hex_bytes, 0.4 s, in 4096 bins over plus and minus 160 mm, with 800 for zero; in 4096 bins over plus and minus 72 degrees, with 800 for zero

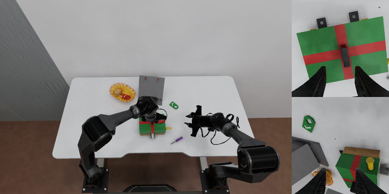R 228 882 419, -43 79 44, -24 37 -90, 31. L 27 889 426, 4 98 19, 99 -1 -14, 36. Camera 1027, 0 84 54, 100 0 0

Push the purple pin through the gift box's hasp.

84D78B77F850809822AFD80A83F8728277EF76B9FF
